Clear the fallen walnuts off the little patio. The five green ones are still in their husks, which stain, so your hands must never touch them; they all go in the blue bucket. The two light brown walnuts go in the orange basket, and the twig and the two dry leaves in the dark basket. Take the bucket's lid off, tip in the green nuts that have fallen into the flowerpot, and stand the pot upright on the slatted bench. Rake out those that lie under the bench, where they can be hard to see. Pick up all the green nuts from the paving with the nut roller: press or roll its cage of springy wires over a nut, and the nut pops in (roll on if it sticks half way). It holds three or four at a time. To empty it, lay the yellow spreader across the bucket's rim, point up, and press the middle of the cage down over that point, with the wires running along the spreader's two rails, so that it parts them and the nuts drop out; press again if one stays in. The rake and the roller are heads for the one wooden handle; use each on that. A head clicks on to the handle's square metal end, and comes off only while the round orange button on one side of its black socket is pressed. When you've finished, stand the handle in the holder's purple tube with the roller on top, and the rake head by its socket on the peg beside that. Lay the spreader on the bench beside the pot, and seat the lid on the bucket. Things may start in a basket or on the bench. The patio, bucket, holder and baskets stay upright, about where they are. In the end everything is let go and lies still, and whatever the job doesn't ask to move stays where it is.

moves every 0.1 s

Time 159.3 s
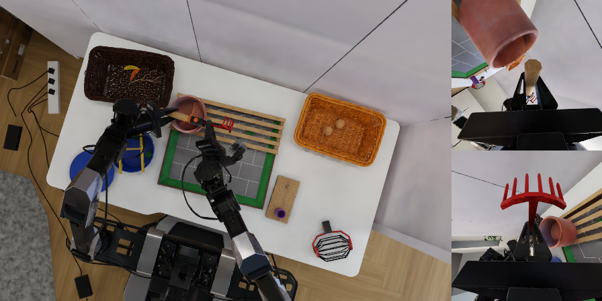C588 R486782281492529595538589476008 L461800290580549534499444583019

R506498501 L497502502
R506499501 L497502502
R506500501 L497502502
R506500501 L497502502
R506500501 L497502502
R506499501 L497502502
R506499501 L497502502
R506499501 L497502502
R506499501 L497502502
R506498501 L497502502
R506498501 L497502502
R506499501 L497502502
R502501501 L497502502
R497501501 L497502502
R498502501500501499524 L497502503
R499503501500501500524 L497503502
R497499486500499500517 L501502499
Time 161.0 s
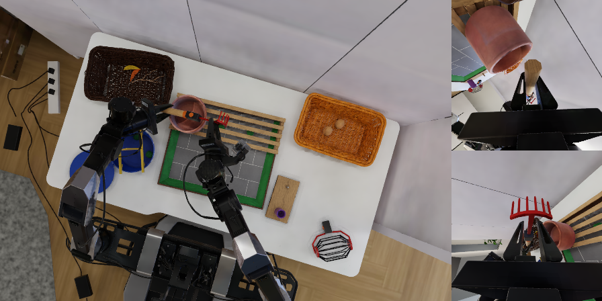C588 R490781281497528596537589475029 L457801294577550538496444583019

R489499470499497500500 L511499492500504499490
R494502458500491495500 L512499491500504499490
R499507454502486491500 L507499495
R512519454504481485500 L503499498
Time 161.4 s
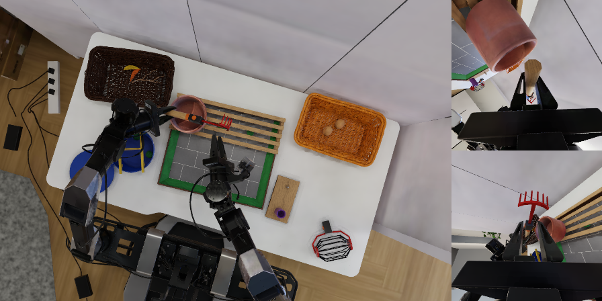C588 R493778267489523597548587485030 L459802292579550535498445583019

R521526456506478481500 L502499499
R531533453507476478500 L506495496505505502490
R534534449508474476500 L510491492511509505490
R538534447508475476500 L518482485519516510490
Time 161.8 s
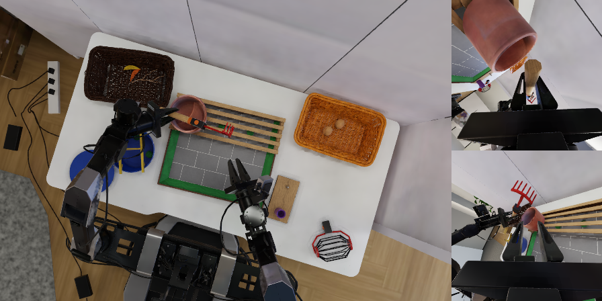C588 R506786250464517592574566516030 L462801289579552533510437577019

R539533447508477477500 L523476480526521513490
R539532448507481479500 L525471476529523512490
R539532448506484480500 L523473473529524512490
R538531448506488482500 L521481472529525512490
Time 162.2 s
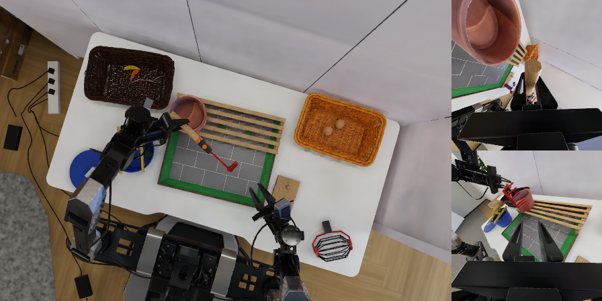C588 R523796229448520583583535543030 L471793280580554527544418537019

R539530449506491485500 L521485472529525512490
R539530449506495487500 L520493472529525512490
R540530449506498488500 L520497471529525512490
R535528453505498490500 L519501471528525511490
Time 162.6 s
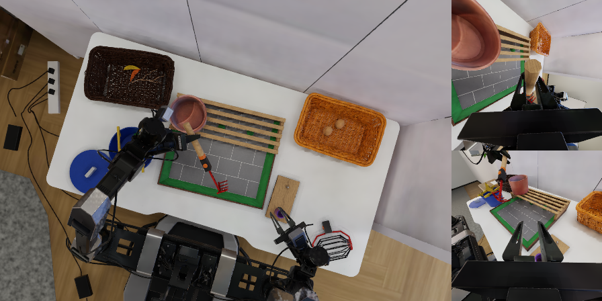C588 R539806210447521582585509552030 L479791270579558521561423481019

R532525459504499493500 L518503470528526510490
R523518470503499496500 L516506470528526510490
R516512479501500499500 L515506469527526510490
R506505490 L514505469528527509490
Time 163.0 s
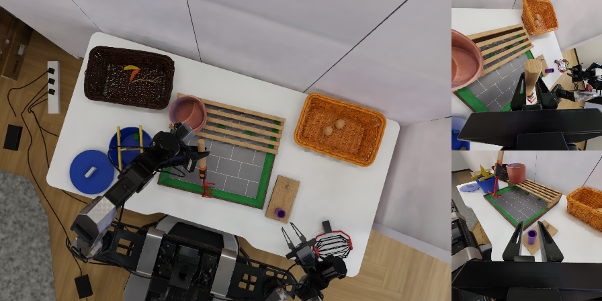C588 R548813198450523584586499552030 L485794258577562515553451431019

R500501498500498503500 L513504469528527508490
R495499500500497503500 L512505470527527508490
R494500500500497503500 L512505470528528507490
R494500500500497503500 L510505470528528507490
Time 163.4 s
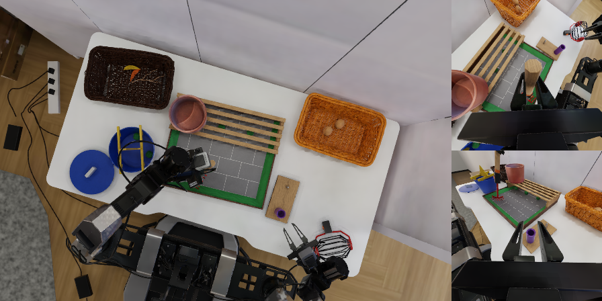C588 R549812198450522584586499551030 L490797247575565510521490403019

R494501500500497502500 L509505469527528506490
R496501500500498502500 L508505469527528505490
R497501500 L507506470527529505490
R497501500 L506509470527529505490
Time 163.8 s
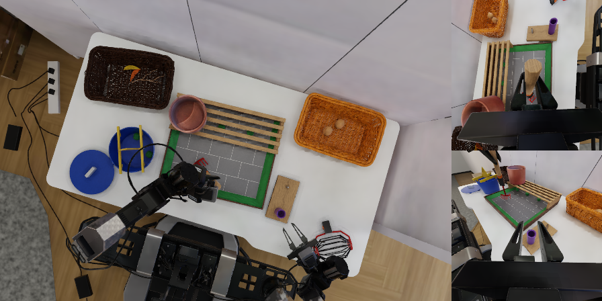C588 R549812198449521583585499552030 L493800235573568505479529407019

R498501500 L506513470527529505490
L506519470527529504490
L506523470526530503490
L503529471526530504490
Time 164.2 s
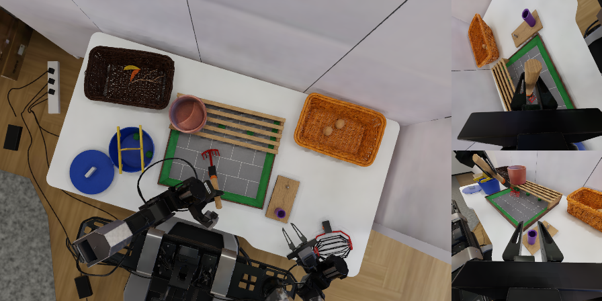C588 R548812198448521583585500553030 L496808223570571500442558442019

L502533471526529504490
L500532473522526503490
L499529476519523502490
L498521484514516502490
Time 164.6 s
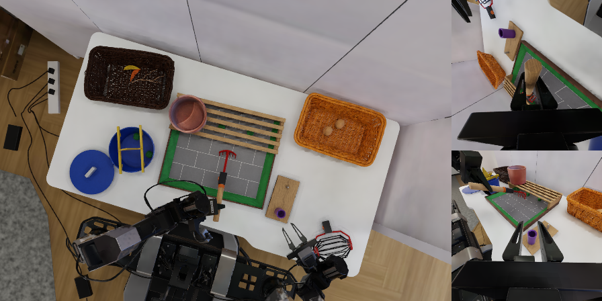C588 R548812198448521583585500553030 L496818213568573497427567485019

L497515489509510501490
L499507496505505500490
L499502500
hold
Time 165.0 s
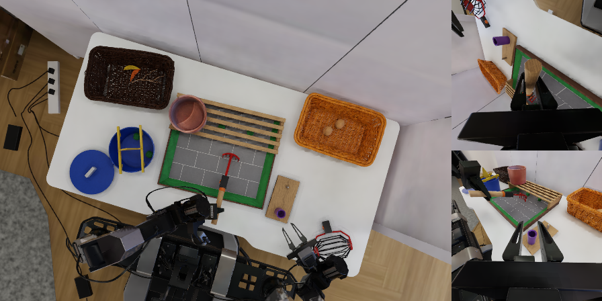C588 R548812198448521583585500553030 L495822211567574496426567494019

L501499502
L501499502
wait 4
L501511502504499500490
L502523505509499500490
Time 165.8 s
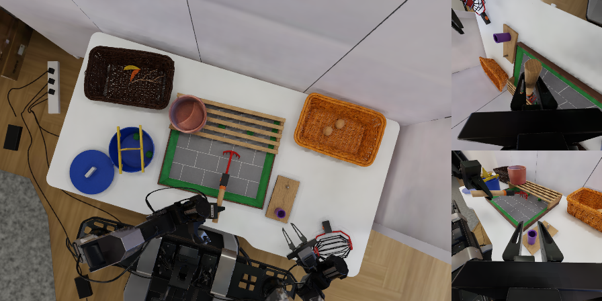C588 R548812198448521583585500553030 L496823213569573502427569497019

L501534503511500500490
L500542503511500501490
L502537512509499501490
L504530521508499501490
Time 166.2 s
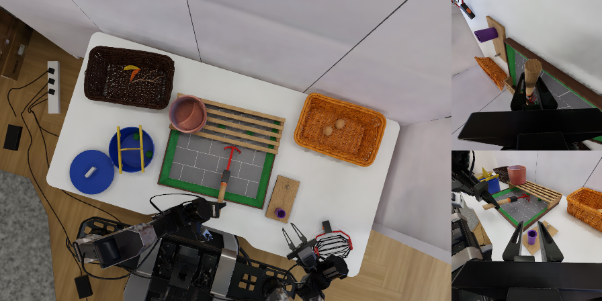C588 R548812198448521583585500553030 L497836216568572513427568507019

L507518532506499500490
L507511539503499499490
L510505543502499498490
L510505543503499499490
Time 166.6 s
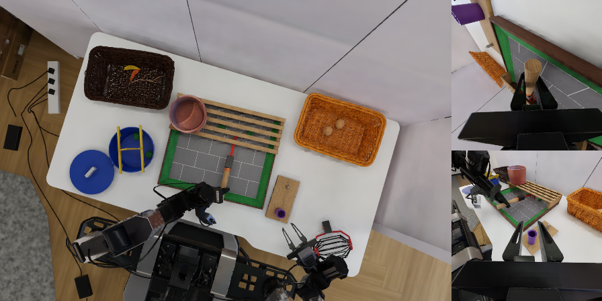C588 R548812198448521583585500553030 L501840230569570517428568512019

L497505535
L484505527
L473503517
L469500512
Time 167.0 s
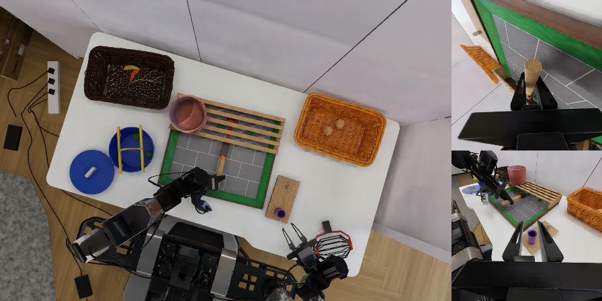C588 R548812198448521583585500553030 L495842239569570518427568512019

L474497500
L480498492
L487497482
L492496476499500500490
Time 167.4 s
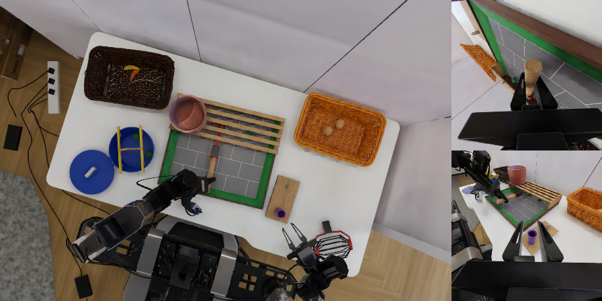C588 R548812198448521583585500553030 L487842236569570518427568511019

L494494472497500500490
L494493471497501500490
L494492472497501500490
L494492473496500500490
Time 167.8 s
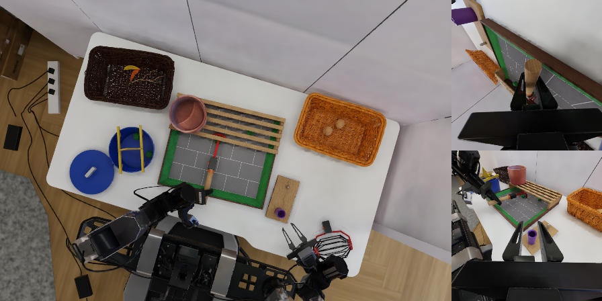C588 R548812198448521583585500553030 L485840225568571515427568509019

L495489477495500501490
L496487480494500502490
L497485486492500502490
L499483490492500501490
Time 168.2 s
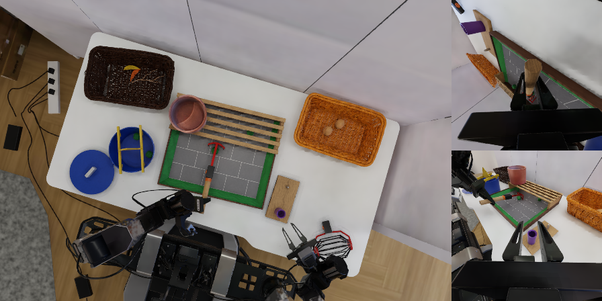C588 R548812198448521583585500553030 L483836218566575509425566503019

L500483493492500501490
L500483494492500501490
L500483495492500501490
L499483496492499501490
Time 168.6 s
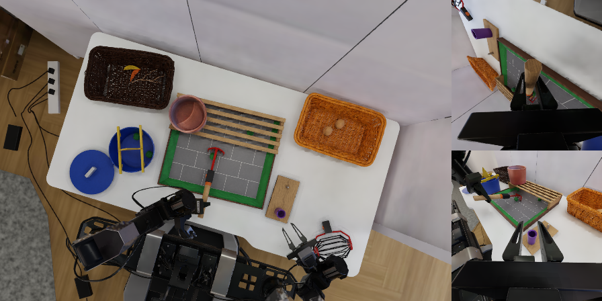C588 R548812198448521583585500553030 L483830215564577500423564496019

L500477500492499501490
L501471503493499501490
L500464508495499500490
L498460510496499499490
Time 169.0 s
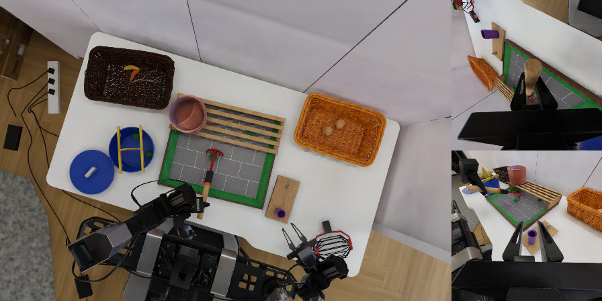C588 R548812198448521583585500553030 L483820216562578493422561490019

L479482508502499498490
L463505506508499497490
L460518500506499499490
L470516500504499500490
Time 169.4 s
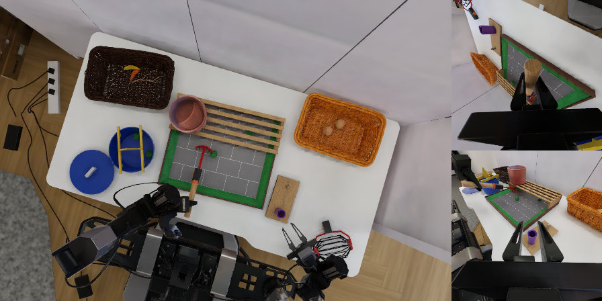C588 R548812198448521583585500553030 L472821217565576499424564495019

L486507500
L494502501
L499499501
L499498501
